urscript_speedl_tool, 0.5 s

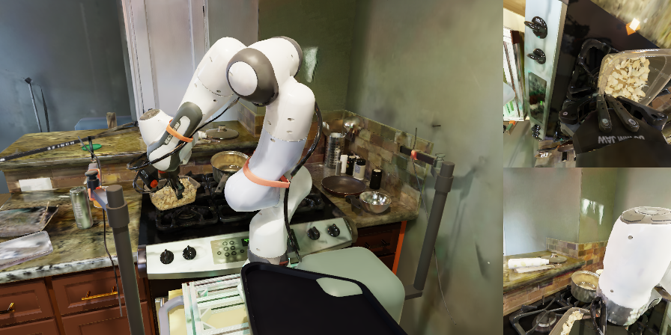R -262 535 1073, 14 94 30, -58 -17 79, 3. Camera 653, 0 37 93, 100 0 0

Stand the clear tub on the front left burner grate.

speedl(in_tool([0.004, -0.003, 0.016, 0.00, 0.00, 0.00]), a=5)
rq_move(255)
